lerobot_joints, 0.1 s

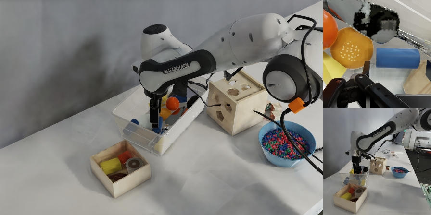R joints 12 31 -2 -95 1 126 -37, 670 115 47, 0 0 -100, -74 68 0, 73. Camera -175 748 993, 60 -47 -65, -61 -79 0
{"j1.pos": 11.8, "j2.pos": 30.9, "j3.pos": -2.3, "j4.pos": -95.0, "j5.pos": 0.7, "j6.pos": 126.2, "j7.pos": -37.2, "grip.pos": 83}

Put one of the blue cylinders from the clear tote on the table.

{"j1.pos": 11.9, "j2.pos": 31.4, "j3.pos": -2.6, "j4.pos": -95.7, "j5.pos": 0.9, "j6.pos": 127.3, "j7.pos": -35.5, "grip.pos": 82}
